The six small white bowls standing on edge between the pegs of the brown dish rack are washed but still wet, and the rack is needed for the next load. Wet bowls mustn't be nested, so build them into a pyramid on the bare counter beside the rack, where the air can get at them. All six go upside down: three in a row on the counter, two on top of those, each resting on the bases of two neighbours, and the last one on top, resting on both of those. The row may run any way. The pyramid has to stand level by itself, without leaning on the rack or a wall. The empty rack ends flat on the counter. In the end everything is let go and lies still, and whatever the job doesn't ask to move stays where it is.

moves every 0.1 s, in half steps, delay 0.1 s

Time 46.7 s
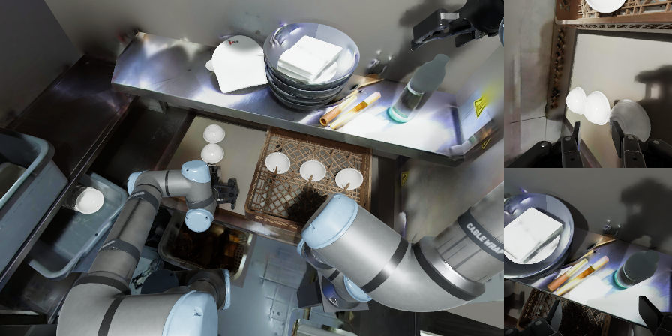C559 R592585372498586551600498507088 L465724377504558581504581442040

L675534623477508418500
L699550627469510411500
L713564623463510407500
L714574607458510411500
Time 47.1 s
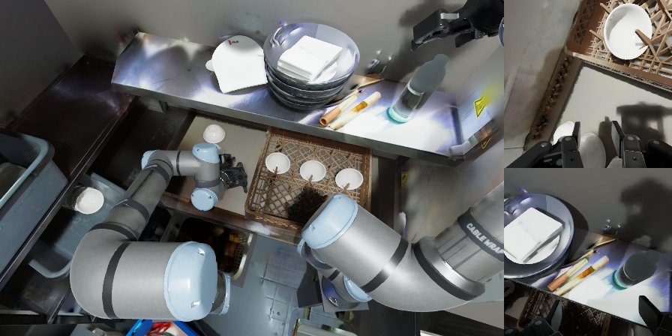C559 R592585372498586551600498507088 L485728391526560576527571435040

L701578588455508419500
L673574566459508433500
L631560544467506449500
L588542527477504466500
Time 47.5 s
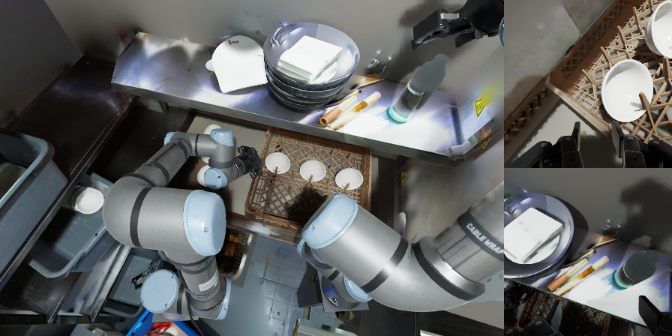C559 R592585372498586551600498507088 L509737402549559564545546423040

L551526514486502480500
L528514507493502490500
L512506503
L505502502
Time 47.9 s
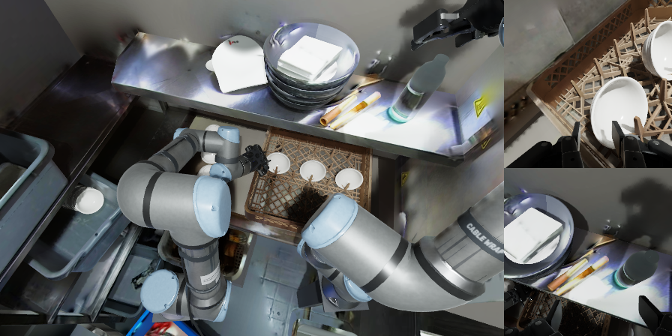C559 R592585372498586551600498507088 L517741405556558559548535420040

hold
hold
hold
L508506507500498500490
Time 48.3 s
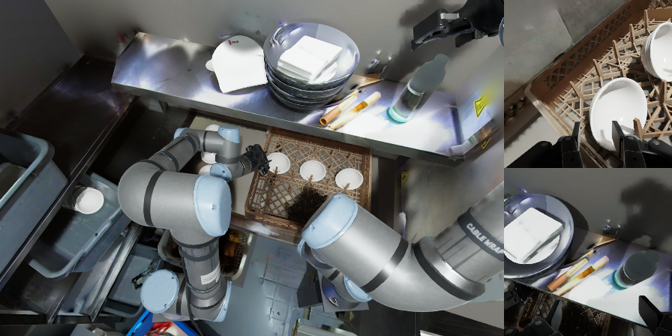C559 R592585372498586551600498507088 L517741405557558559548535419040

L514510516498498501490
L519516522498498501480
L523520525500498500480
L524522526500498500484
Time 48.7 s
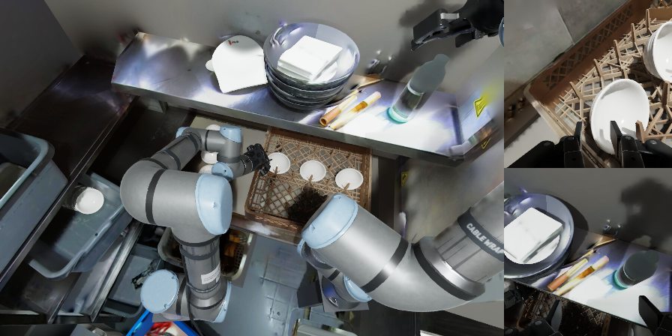C559 R592585372498586551600498507088 L518742406556558559548535420033

L525524526500500500490
L526526527500500500495
L526526527
L521520521
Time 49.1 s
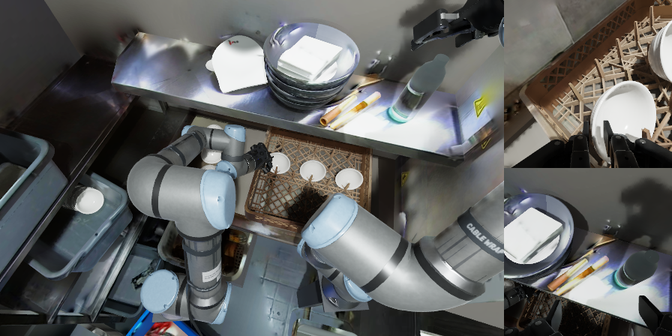C559 R592585372498586551600498507088 L521744410556558559548535420020

L514514516
L509510509500500500480
L505506506500500500480
L504502503500500500480
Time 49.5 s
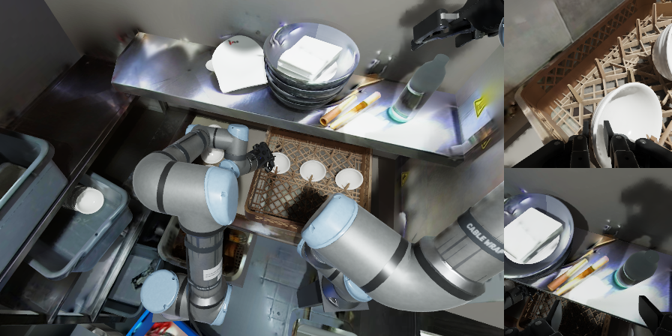C559 R592585372498586551600498507088 L523747412556558559548534420021

L500500500
L500480500506500499486
L500464500512498497494
L498430496526498494494
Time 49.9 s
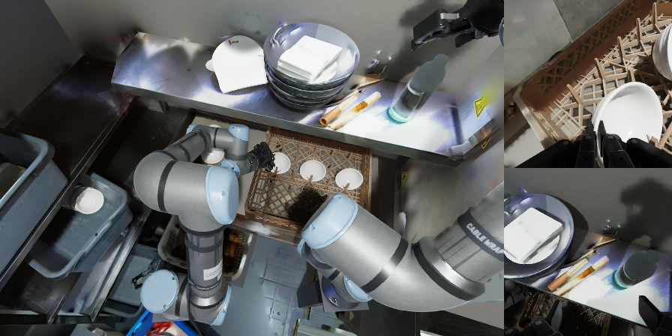C559 R592585372498586551600498507088 L524747412556558559548535420006

L497400495536498492495
L489378485542498491495
L482364480548498493495
L459360469546496503495
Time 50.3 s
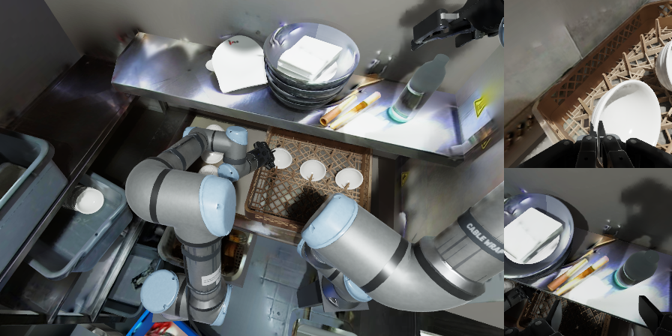C559 R592585372498586551600498507088 L524737412557548566550543425005

L437360461541492512495
L418364453536488520495
L405366450534486526495
L423400459525488521495
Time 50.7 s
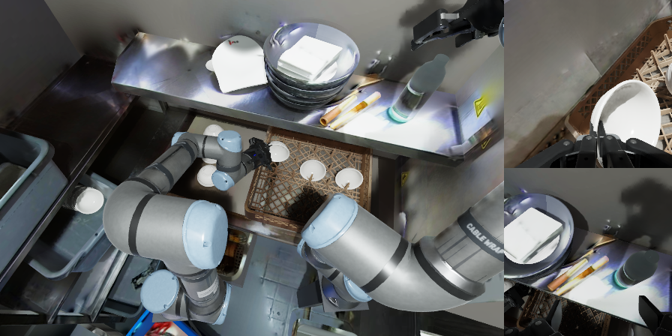C559 R592585372498586551600498507088 L519722409555538574550556434005

L446432470517492516495
L468462480509496509495
L483480488504498505495
L489490492
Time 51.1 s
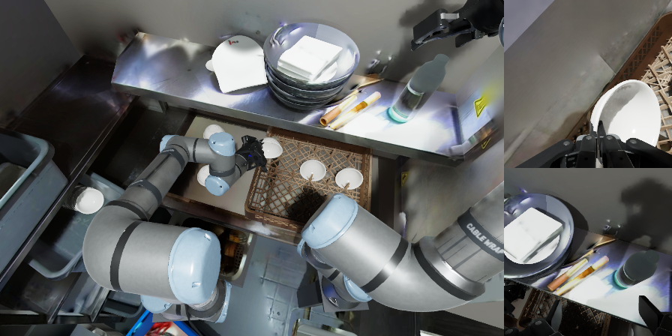C559 R592585372498586551600498507088 L510710404549535580548566442005

L493494494
L496498495
L498498496
L498498496
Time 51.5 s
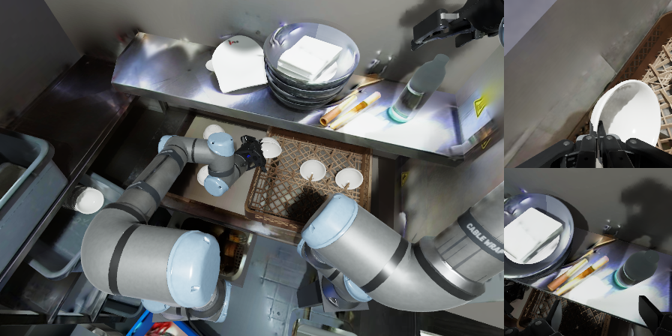C559 R592585372498586551600498507088 L509710404548535580548567443005

L498498496
L498498496
L498498496
L498498496
L498498496
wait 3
L494504507503500501495
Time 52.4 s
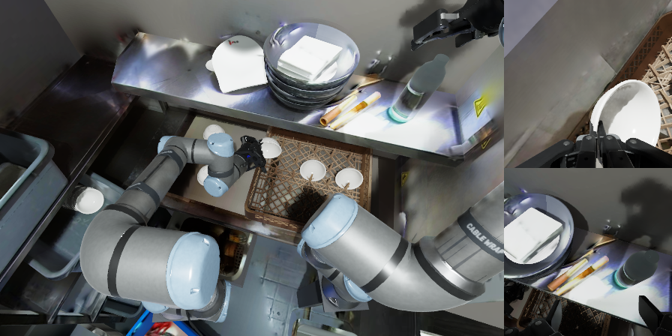C559 R592585372498586551600498507088 L509709404548535581548567443005

L482510528509498505495
L461520558519496511495
L436534590528492518495
L407546621539488526495
L377556642548484535495
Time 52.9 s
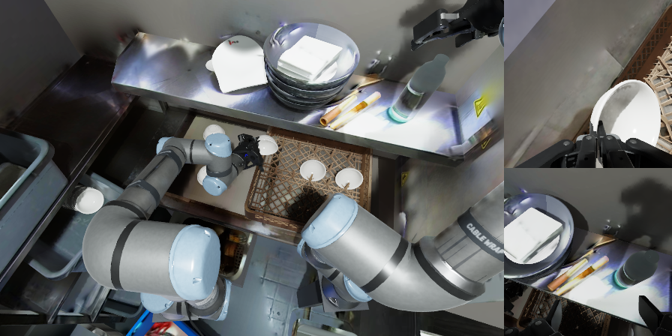C559 R592585372498586551600498507088 L505711409546531584546572448005

L352562654553480541495
L329568654556476549495
L313568646558474552495
L303568631557472555495
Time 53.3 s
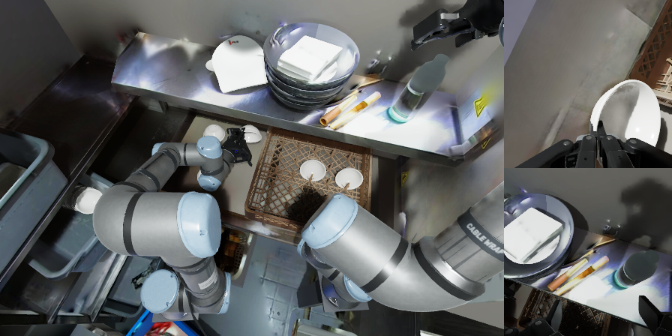C559 R592585372498586551600498507088 L489718427535518592536588469005

L303564611555470556495
L312558589550470554495
L330550567543472548495
L359542547533476542495
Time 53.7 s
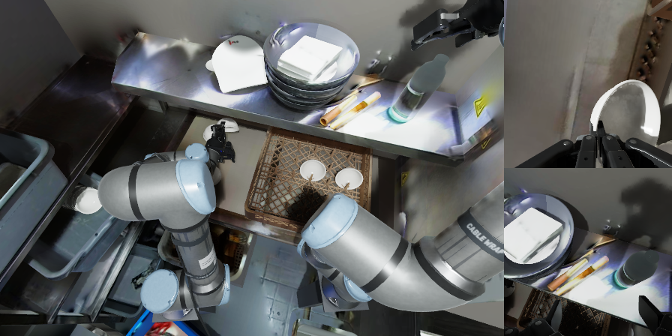C559 R592585372498586551600498507088 L465725442521502598517598494005

L396532532523482531495
L433522518514488520495
L460514510508492512495
L480508505504496505495
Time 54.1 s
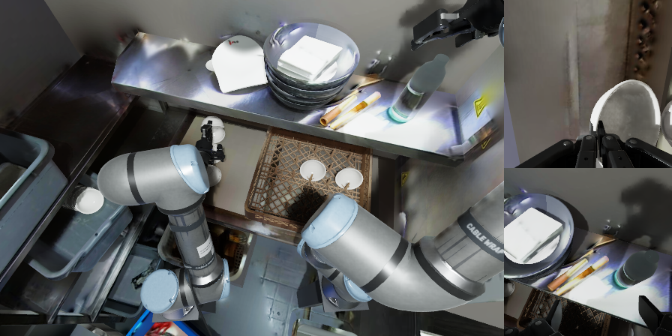C559 R592585372498586551600498507088 L451729446513494599502600506005

L490506502
L496504502
L498504501
hold
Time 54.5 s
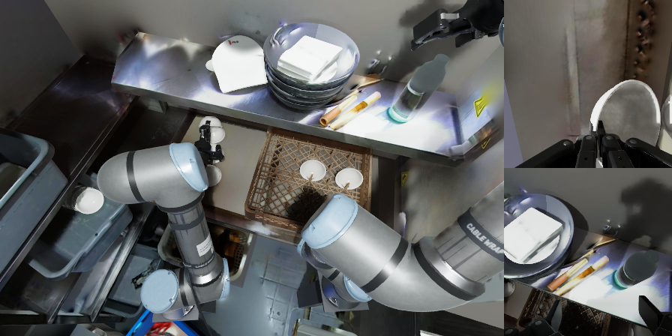C559 R592585372498586551600498507088 L450730447512492599501600508005

hold
hold
hold
hold
hold
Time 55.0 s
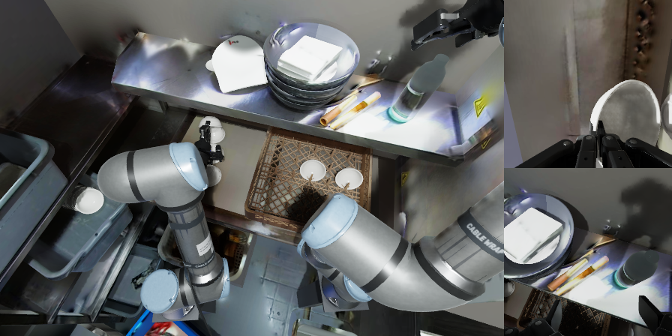C559 R592585372498586551600498507088 L450730447512492599501600508005

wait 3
L500508500
L500520500
L500526500
L500530500
L500526500
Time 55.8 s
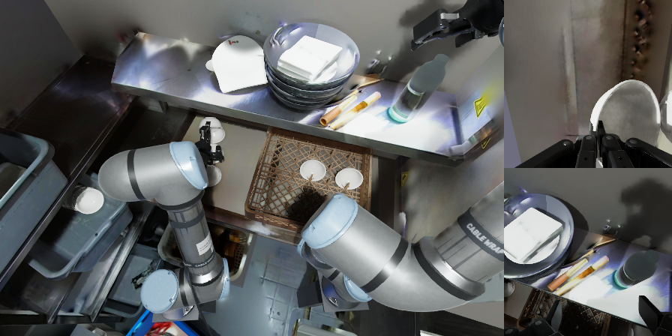C559 R592585372498586551600498507088 L449731447512492599501600508005

L500520500
L501516497484498503514
L503516496469494504514
L501518493454492506528
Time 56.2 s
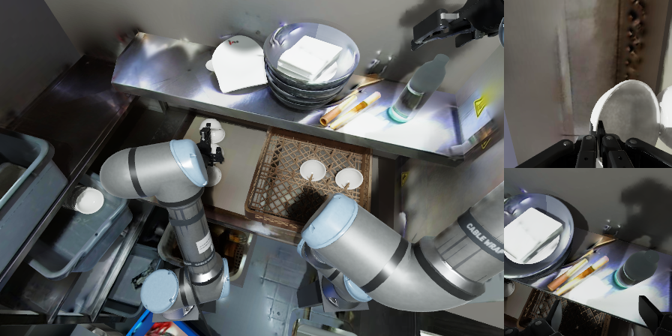C559 R592585372498586551600498507088 L449734447512494599501600506005

L503526488443490505528
L506532484438490505538
L504528485436490506527
L505532482436490504534
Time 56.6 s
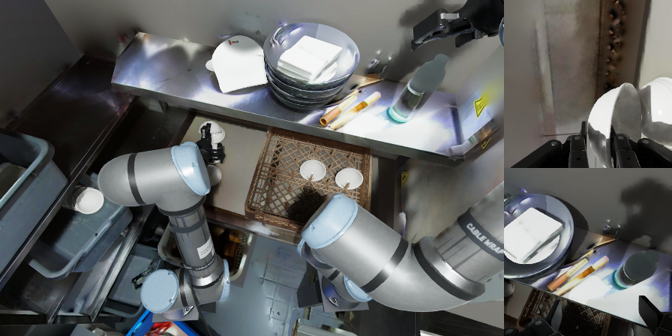C559 R592585372498586551600498507088 L449738446508516598499599484029

L504534480436490504525
L505534478441488501530
L505534478447488501522
L505536473459492502517
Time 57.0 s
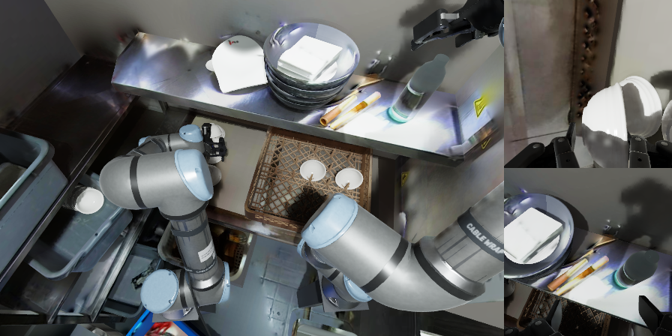C559 R592585372498586551600498507088 L450742444503541591499591459055

L503536470468494502510
L502530472479498501506
L502526471485498501500
L501522469489500501500
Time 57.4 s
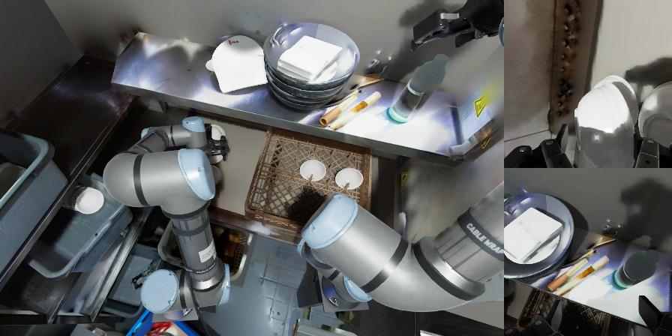C559 R592585372498586551600498507088 L450746441500554584500584446069

L501518469491500500500
L501516464
L500508462
L501504460
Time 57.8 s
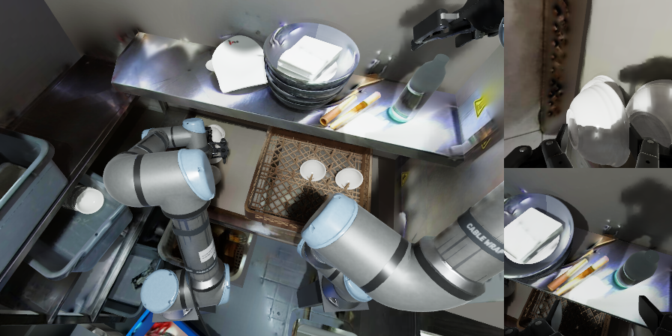C559 R592585372498586551600498507088 L450749438500557582500582443069

L501500460
L501498460
L507464446500500500472
L514428431500500500472
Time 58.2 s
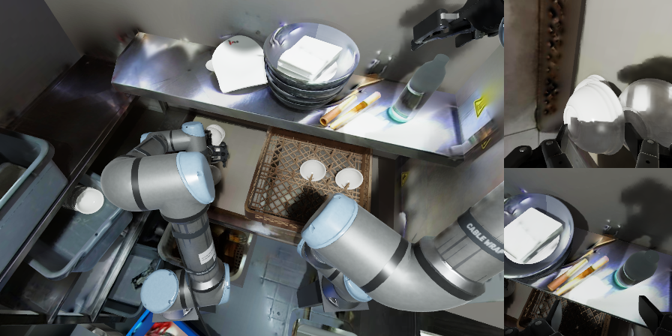C559 R592585372498586551600498507088 L450749433500558582500582442069

L530400417500500500472
L542382407
L552374400500500500479
L557370396500500500494
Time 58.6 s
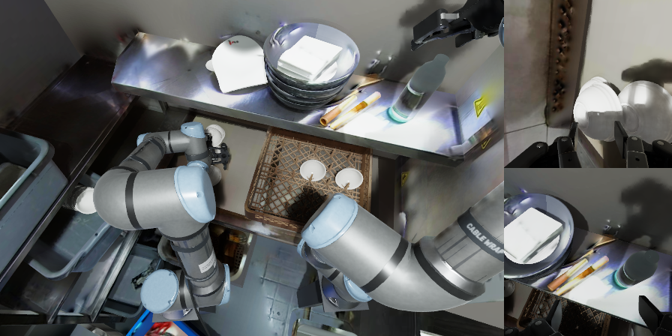C559 R592585372498586551600498507088 L453738424500558582500582442043

L544400420
L531432443
L518462467
L509482482
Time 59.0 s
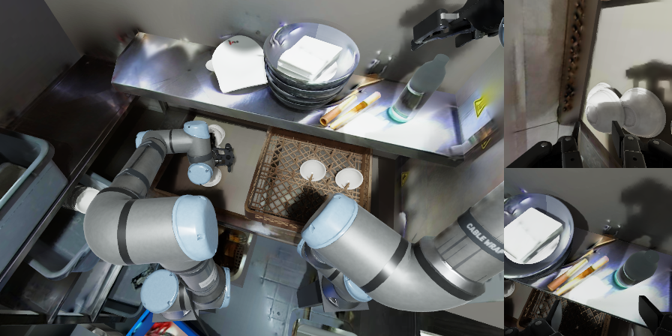C559 R592585372498586551600498507088 L458726414500558582500582442040

L505492491
L502498495
hold
hold
